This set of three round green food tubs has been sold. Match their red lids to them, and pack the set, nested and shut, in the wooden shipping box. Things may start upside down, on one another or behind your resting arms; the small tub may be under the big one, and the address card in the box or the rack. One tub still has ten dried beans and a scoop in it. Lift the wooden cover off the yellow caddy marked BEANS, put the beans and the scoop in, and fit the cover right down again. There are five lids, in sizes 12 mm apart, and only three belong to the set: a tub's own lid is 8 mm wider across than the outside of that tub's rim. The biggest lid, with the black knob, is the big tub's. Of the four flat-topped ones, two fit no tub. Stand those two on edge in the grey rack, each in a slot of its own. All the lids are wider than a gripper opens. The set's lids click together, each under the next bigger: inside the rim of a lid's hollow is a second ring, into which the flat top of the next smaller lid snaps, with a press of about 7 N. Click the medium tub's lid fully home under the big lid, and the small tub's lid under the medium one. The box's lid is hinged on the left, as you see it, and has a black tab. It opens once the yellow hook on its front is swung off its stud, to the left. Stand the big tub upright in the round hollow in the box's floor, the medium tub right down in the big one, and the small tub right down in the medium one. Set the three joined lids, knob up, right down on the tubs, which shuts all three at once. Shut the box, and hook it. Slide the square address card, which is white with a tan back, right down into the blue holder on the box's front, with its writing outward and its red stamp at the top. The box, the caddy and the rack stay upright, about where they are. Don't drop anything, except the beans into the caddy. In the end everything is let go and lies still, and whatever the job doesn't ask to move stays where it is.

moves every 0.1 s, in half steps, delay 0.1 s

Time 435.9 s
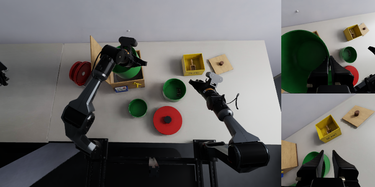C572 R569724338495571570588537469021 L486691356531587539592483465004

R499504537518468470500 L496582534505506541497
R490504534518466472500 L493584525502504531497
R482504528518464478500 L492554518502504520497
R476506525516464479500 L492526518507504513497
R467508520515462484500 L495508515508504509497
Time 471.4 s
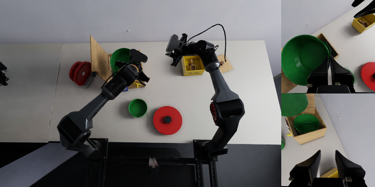C572 R527698373447573543539476589039 L485690346511581557586521453004

R575538534494524500500 L496532566479498492497
R561530528494520500500 L495528551485500492497
R564530525494520500500 L497542535485500495497
R568532524494520500500 L499558528482500498497
R580536527494524500500 L499570528477500499497
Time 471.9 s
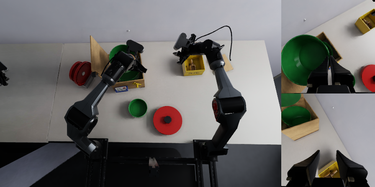C572 R539704377452575546549479585043 L482696356512587547588513454004

R564532522494520500500 L501558521482502498497
R566532518493520501500 L501550516487502498497
R570534517493520501500 L502544511492502497497
R580538519493524501500 L504546510494500497497
R565530514496520501500 L504540510
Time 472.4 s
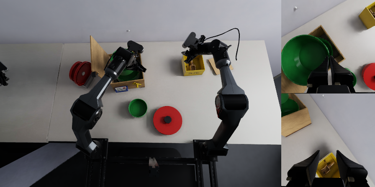C572 R555712381459578547560484578043 L481707358511593536588508453004

R566530510496520501500 L507528510
R570532509496520501500 L509516510
R582538509493524501500 L509510510
R568532508496520501500 L508508509
R568532506494520503500 L508508509
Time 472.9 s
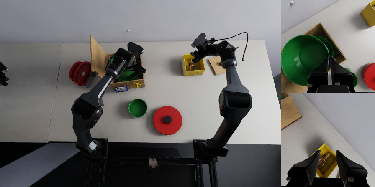C572 R567718383464580549568487572043 L481710359511593535588507453004

R572534502494520503500 L508508509
R582536500493524501500 L507508507
R566528501496520501500 L504506504
R567530498496520501500 L501504501
R571532494494522503500
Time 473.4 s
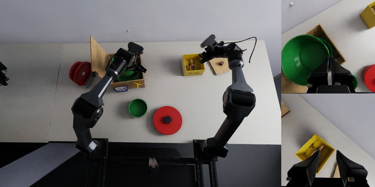C572 R581725383470582549577490563043 L482711360513593536588506453004

R582538492494524503500
R567530493494520503500
R568530491494520503500
R571530489494522503500
R583534484494524503500
